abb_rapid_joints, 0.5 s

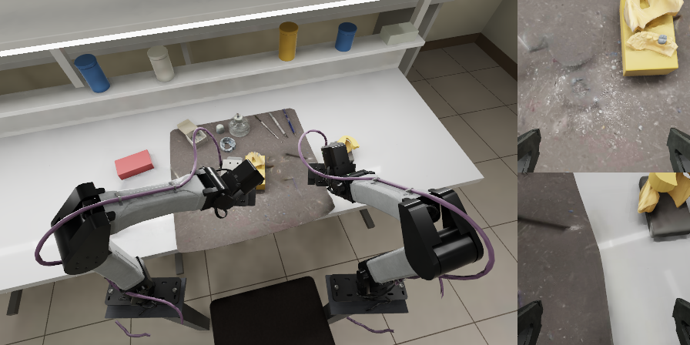R joints 18 83 37 -5 15 16, 346 -239 82, 66 -5 -75, -6 -100 1, 89. L joints -57 92 63 -42 -28 -48, 257 65 127, 55 1 -83, -5 -100 -4, 90. Camera -150 -22 861, 54 1 -84, -1 -100 -2
T_ROB_R: MoveAbsJ [18.3,82.6,37.1,-5.5,14.8,16.2], vmax, fine, tool0;
T_ROB_R: g_MoveTo 89.2;
T_ROB_L: MoveAbsJ [-56.5,91.6,63.1,-41.9,-27.9,-47.8], vmax, fine, tool0;
T_ROB_L: g_MoveTo 89.6;

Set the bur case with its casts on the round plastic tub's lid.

T_ROB_R: MoveAbsJ [-6.8,95.8,33.2,22.0,-7.0,-6.9], vmax, fine, tool0;
T_ROB_R: g_MoveTo 89.5;
T_ROB_L: MoveAbsJ [-59.2,109.5,66.4,-24.3,-33.3,-52.7], vmax, fine, tool0;
